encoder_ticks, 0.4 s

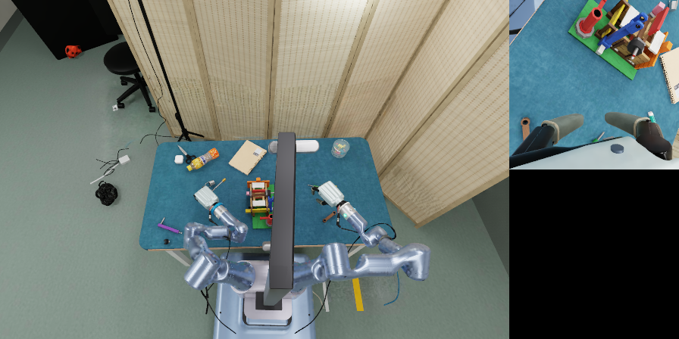R joints -2 -57 43 -108 60 -43 193, 353 -234 243, 17 46 -87, 77 49 41, 23, tips -6 73 133, -4 120 140, -12 86 85, -30 86 81, -49 91 78. L joints -46 -113 -33 -94 28 122 68, 414 298 142, 42 15 -90, 64 66 41, 13, tips -8 76 132, -6 115 139, 5 86 85, 23 87 81, 41 93 78. Camera -154 43 1403, 49 1 -87, -1 -100 -1
2029,1394,2541,824,2730,1559,4249,23,-6,73,133,-4,120,140,-12,86,85,-30,86,81,-49,91,78,1528,764,1672,983,2367,3439,2823,13,-8,76,132,-6,115,139,5,86,85,23,87,81,41,93,78

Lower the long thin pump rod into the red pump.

2090,1330,2468,921,2676,1463,4394,29,-6,73,133,-4,119,140,-12,86,85,-30,86,81,-49,91,78,1476,769,1712,1010,2444,3433,2860,0,-8,76,132,-6,115,139,5,86,85,23,87,81,41,93,78
